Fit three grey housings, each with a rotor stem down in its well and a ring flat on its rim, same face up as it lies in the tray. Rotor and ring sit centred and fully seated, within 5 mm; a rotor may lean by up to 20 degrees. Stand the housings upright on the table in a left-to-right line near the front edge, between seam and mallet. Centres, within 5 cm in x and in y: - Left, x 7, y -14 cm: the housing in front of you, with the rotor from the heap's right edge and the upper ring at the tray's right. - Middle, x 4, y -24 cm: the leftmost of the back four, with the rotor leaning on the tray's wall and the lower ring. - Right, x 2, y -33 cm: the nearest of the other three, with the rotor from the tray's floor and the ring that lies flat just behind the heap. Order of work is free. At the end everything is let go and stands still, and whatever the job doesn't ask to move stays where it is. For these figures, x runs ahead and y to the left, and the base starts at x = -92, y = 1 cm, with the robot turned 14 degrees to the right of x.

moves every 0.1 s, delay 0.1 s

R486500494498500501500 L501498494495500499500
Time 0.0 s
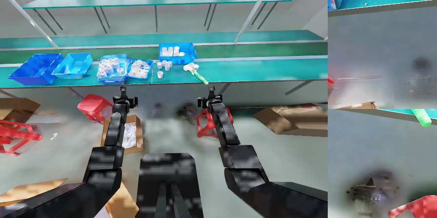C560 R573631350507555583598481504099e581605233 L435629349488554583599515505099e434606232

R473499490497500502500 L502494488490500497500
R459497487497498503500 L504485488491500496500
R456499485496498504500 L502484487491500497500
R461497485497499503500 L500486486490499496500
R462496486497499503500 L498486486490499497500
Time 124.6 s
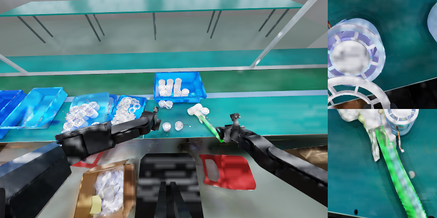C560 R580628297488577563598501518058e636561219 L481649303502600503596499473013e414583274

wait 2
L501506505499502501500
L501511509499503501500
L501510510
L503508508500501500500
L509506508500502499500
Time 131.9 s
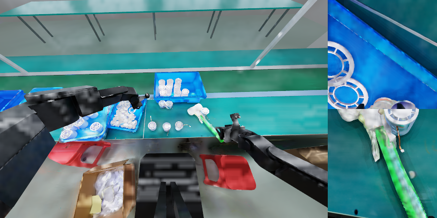C560 R580628297488577563598501518058e636561219 L447651346494599508545510411022e410555296

L488500519501503501500
L492501518
L497505514
L499508510
L498508506
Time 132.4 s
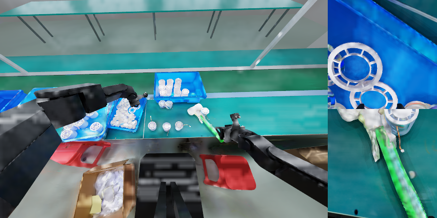C560 R580628297488577563598501518058e636561219 L443654352494599510540511409022e415555299

L496506506
L496506506
L498507505
L499507504
L499506502500499501500
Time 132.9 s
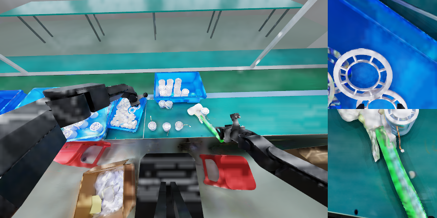C560 R580628297488577563598501518058e636561219 L442657354494599511540512409022e419556300

L498504500
L499503500
hold
hold
hold
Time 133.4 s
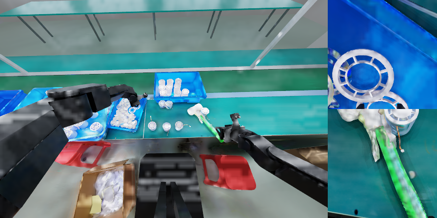C560 R580628297488577563598501518058e636561219 L442658354493599510541512410022e420557300

hold
hold
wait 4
L500509500
L499516499
L498515497
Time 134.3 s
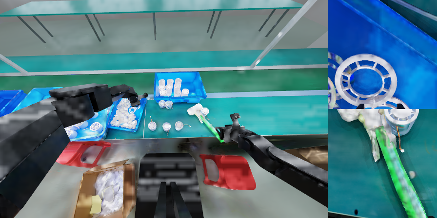C560 R580628297488577563598501518058e636561219 L442660355493599511541513410022e422557301

L496513497499499500500
L495511500
L495511500
L498510498
L498509498500499501500
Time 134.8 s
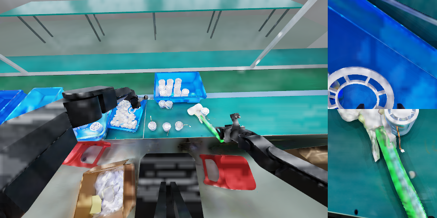C560 R580628297488577563598501518058e636561219 L442666355494599511541512410022e428561302

L497508499
L497506498
L498505499
L498505500
L499505499
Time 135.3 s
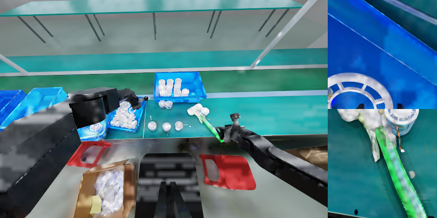C560 R580628297488577563598501518058e636561219 L441669355493599511542513410022e431562302

L499504498500499500500
L498502499
L498501499
L498500499
L498500499
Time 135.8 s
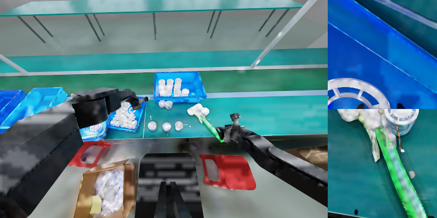C560 R580628297488577563598501518058e636561219 L442670354494599511542513410022e432563302

hold
L498501500
hold
hold
L498500499
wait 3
L500501500499500500487
L500501500499500500487
L497500502500499501495
L501499501
L502499501
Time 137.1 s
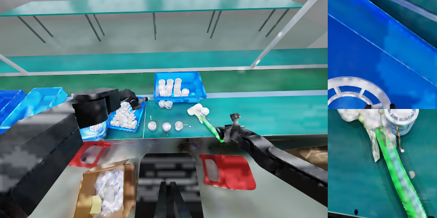C560 R580628297488577563598501518058e636561219 L441670354494599510542512410012e432563302

L503500500
L500491500
L498483501
L502463503501501497500
L497447505
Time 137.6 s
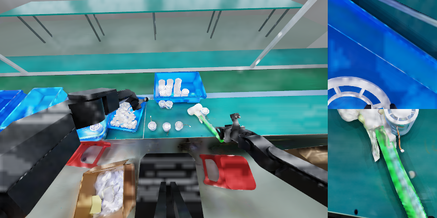C560 R580628297488577563598501518058e636561219 L441668352491599508542511410012e428562301

L514441500503500496500
L531447489502499495500
L545467476500500494500
L542481475501500495500e485508485
L535491471499499496500e489514485
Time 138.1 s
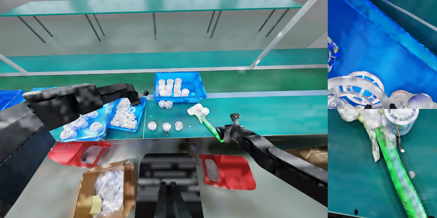C560 R580628297488577563598501518058e636561219 L448647348492599509548512413012e410554296

L521496479499499497500
L518492483500499497500
L519489482501496498500
L528489473499497497500
L522494478499500497500
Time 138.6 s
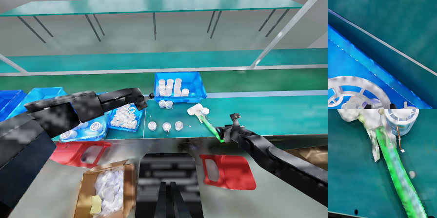C560 R580628297488577563598501518058e636561219 L459645337493599508553510416012e408559291

L522492482500500497500
L524490481500497498500
L532490474499498496500
L524492481500500497500
L527491483500500497500
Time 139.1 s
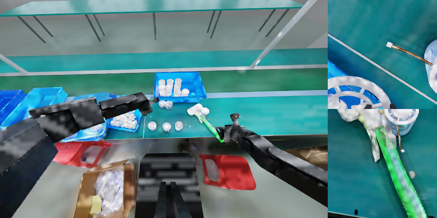C560 R580628297488577563598501518058e636561219 L468643326495600506558507419012e408564288

L531489481500498497500
L538490474500498496500
L529492481500500496500
L528491482500501497500e511501507
L526490481500497498500e513500509
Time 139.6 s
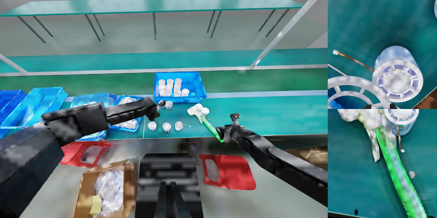C560 R580628297488577563598501518058e636561219 L479641317497600505564506423012e412569287

L535489471499500498500
L529489482500502497500
L527491482500501497500
L525494477499498498500e518503508
L534494469499500497500e525504511
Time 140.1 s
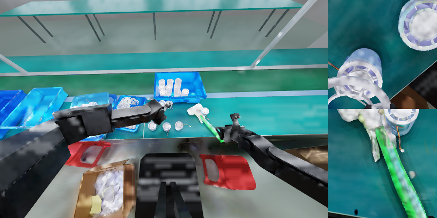C560 R580628297488577563598501518058e636561219 L489637309498600504570504428012e418571289

L527493477499503498500
L524501490501498498500
L519511496502492499500
L523516490500494499500e526508505
L514513491e518499508
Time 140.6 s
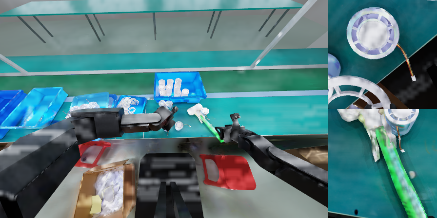C560 R580628297488577563598501518058e636561219 L501639301502600503575501434012e427575291

L504511499500499501500
L501509512502496500500
L502510509501496501500
L505508507500497500500e509498505
L506507503500498499500e508499504
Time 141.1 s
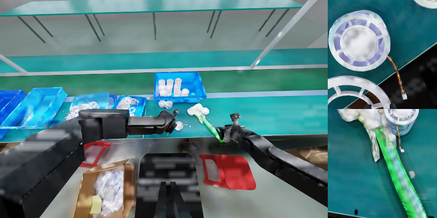C560 R580628297488577563598501518058e636561219 L503645300500600503578502437012e431576292

L502507505
L502506506502499500500
L503506505501498500500
L504505504
L504504501
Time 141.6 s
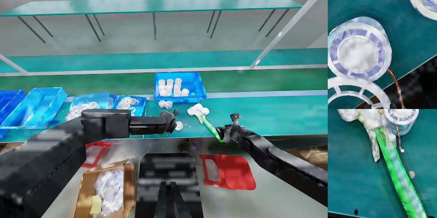C560 R580628297488577563598501518058e636561219 L504649301501600503580501440012e433577292

L503501502
L504499502
L504498502
L504498501
L504498501
L503498501
L502499501
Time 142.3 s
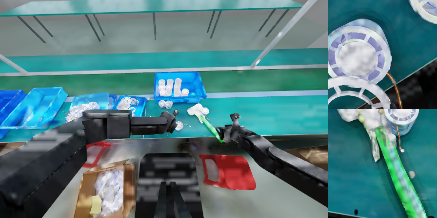C560 R580628297488577563598501518058e636561219 L504649302501600503580501441012e434577292

hold
hold
hold
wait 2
L503506504500497500500
L506511508500495500500
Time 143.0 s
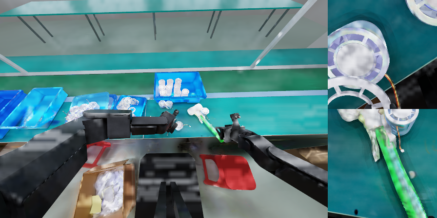C560 R580628297488577563598501518058e636561219 L505649302501600504581501441012e434578292

L505511505499496501500
L502511502499497501500
L501510503500497501500
L502510503499497501500
L503509502499498500500
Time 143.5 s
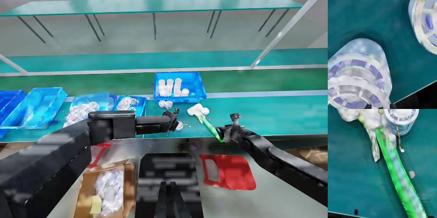C560 R580628297488577563598501518058e636561219 L507653305501600504584502446012e438579291

L502508503500497500500
L501508501
L502507499
L502505500499498500500
L501504500
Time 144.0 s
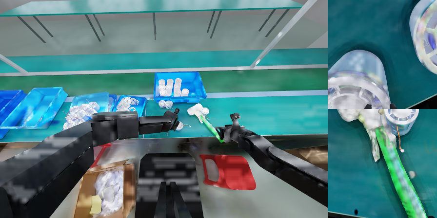C560 R580628297488577563598501518058e636561219 L508656307501600504585502448012e440581290

L500504499
L500503498
L500503497
L500502498
L500502497
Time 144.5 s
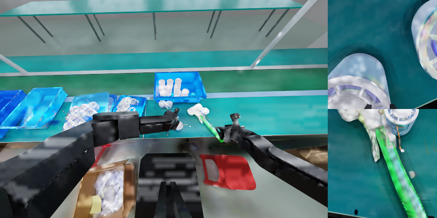C560 R580628297488577563598501518058e636561219 L509657307500600504586502449012e441581290

L500501498
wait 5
L499500500
L497500500
L496500500
L495500500
L495500500
L496501500
L497500500
L497500500
L497500500
L497500500
L497501500
L496501500
L497501500
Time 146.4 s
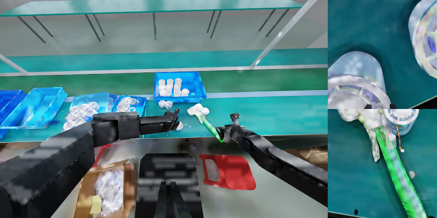C560 R580628297488577563598501518058e636561219 L509657307501600504586501449012e441581290

L498501500
hold
hold
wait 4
L500500500500500500511
L500500501500500500511
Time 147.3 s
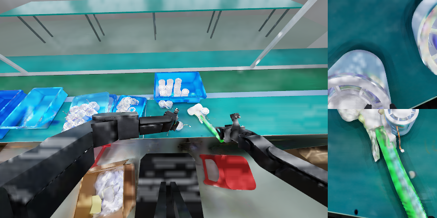C560 R580628297488577563598501518058e636561219 L508657307501600503586501449013e440581290

L500500500500500500507
hold
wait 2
L500490501
L500481501
L493470506
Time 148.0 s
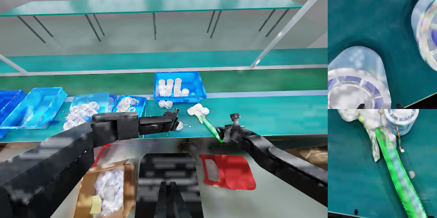C560 R580628297488577563598501518058e636561219 L508657306500600503586501450021e440581290

L486462515
L475473523
L471489525
L467499522
L465500524
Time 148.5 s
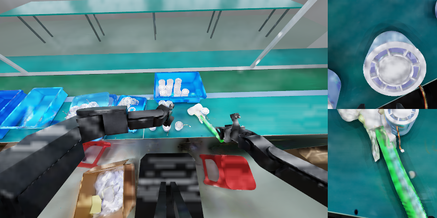C560 R580628297488577563598501518058e636561219 L498647310501600502586500448021e429574292

L466498527
L465499528502498501500
L463501528502497501500
L463501527501497501500
L462500527501498502500
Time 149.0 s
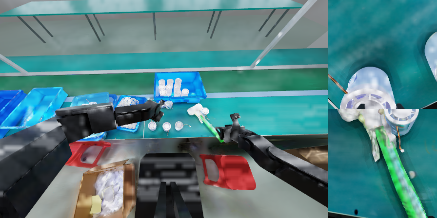C560 R580628297488577563598501518058e636561219 L485648318502600502585499448021e418570291

L463499529502498502500
L463500529502497501500
L462500528502497501500
L461500527501497502500
L461500528501498502500
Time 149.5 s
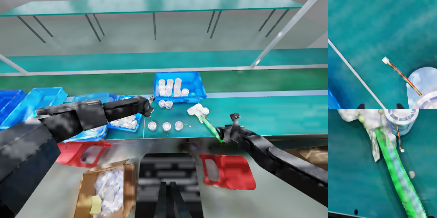C560 R580628297488577563598501518058e636561219 L467649327502600502585499448021e409564289

L462500529502498501500
L460500528502497501500e490493497
L459499527501497502500e491494497
L459501526501496502500
L460504524501497502500
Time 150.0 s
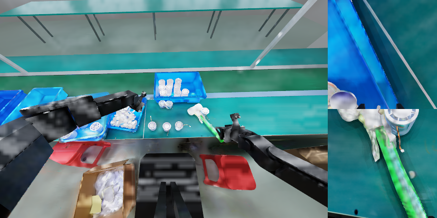C560 R580628297488577563598501518058e636561219 L451650337503600502585499448021e405561288

L461502526502497502500
L465499525502497502500
L472499520501497501500
L482505514501497501500
L489509511
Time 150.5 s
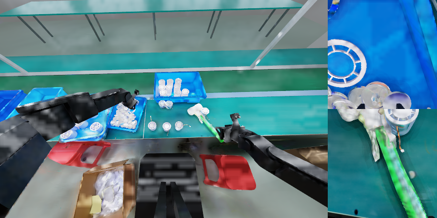C560 R580628297488577563598501518058e636561219 L437653344502600503586500449021e404559289

L496510508
L503509506
L507508505
L506508505
L503508505
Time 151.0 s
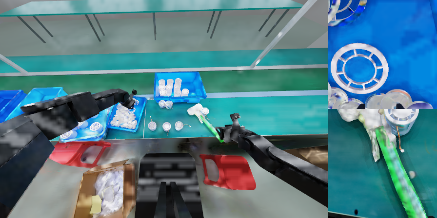C560 R580628297488577563598501518058e636561219 L434656347502600504587501451021e406559290

L503509503
L504508502
L504506501
L505505500
L506504499
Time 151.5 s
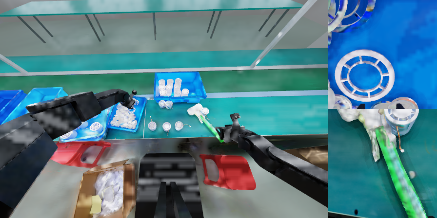C560 R580628297488577563598501518058e636561219 L433658349502600505588501452021e408560291

L506504499
L507504499
L505503499
L502502500
hold
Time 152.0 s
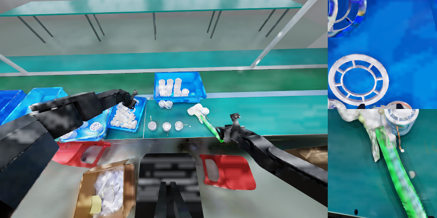C560 R580628297488577563598501518058e636561219 L434659348501600505587501451021e409561291

hold
hold
hold
hold
hold
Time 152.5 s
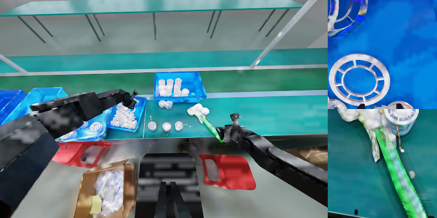C560 R580628297488577563598501518058e636561219 L434659348501600504587501451021e410561292

L500509499
L500516499
L498515497
L497512497
L495510500
L497511499
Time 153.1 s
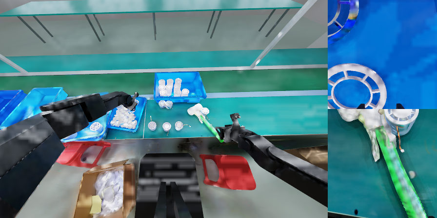C560 R580628297488577563598501518058e636561219 L435664348502600505587501450021e413563292

L499510498
L498509499499500501500
L497508500
L497505501
L497503500
